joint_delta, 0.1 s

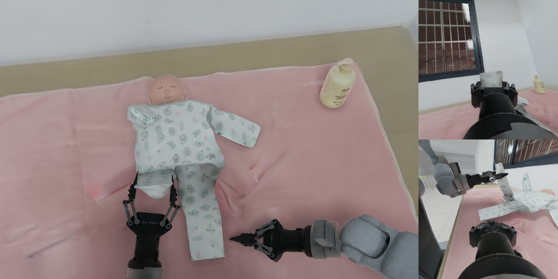R joints -43 27 -40 96 36 15 -29, 347 -88 43, 23 88 -42, 97 -25 2, 0. L joints 58 -48 43 -105 -6 -19 -66, 458 74 201, 95 -18 24, -15 -98 -15, 73. Camera 90 -2 1002, 49 -5 -87, -11 -99 0

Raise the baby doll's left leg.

R478521507481489507506500 L500500500500500500500461
